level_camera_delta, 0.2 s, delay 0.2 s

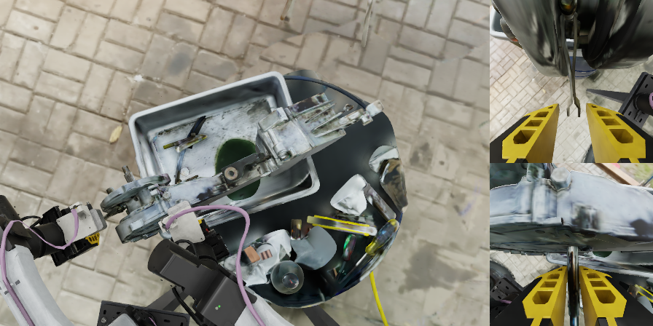R -105 971 10, -25 81 53, 89 -2 45, 16. L -318 1014 16, 47 85 23, 44 0 -90, 37. Camera 1193, 0 99 14, 100 0 0

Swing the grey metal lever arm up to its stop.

R499507501498501500484 L497491499500500500476
